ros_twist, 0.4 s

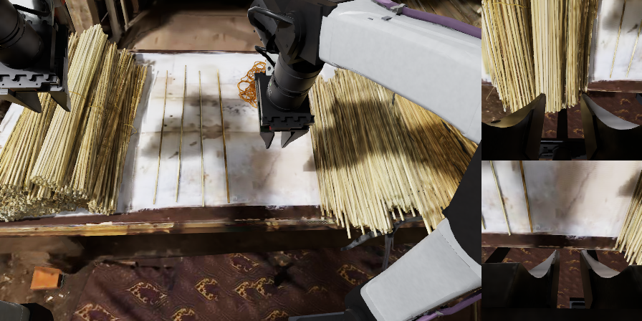R 298 -126 144, 34 1 -94, -1 -100 -2, 23. L 328 226 215, 44 0 -90, -1 -100 -1, 40. Camera -75 -4 571, 61 -11 -79, -10 -99 6

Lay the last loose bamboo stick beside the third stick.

right_twist: {linear: {x: 0.035, y: 0.014, z: -0.013}, angular: {x: 0.03, y: -0.05, z: 0.01}}
right_gripper: {position: 0.024}
left_twist: {linear: {x: 0.000, y: 0.000, z: 0.000}, angular: {x: 0.00, y: 0.00, z: 0.00}}
left_gripper: {position: 0.041}
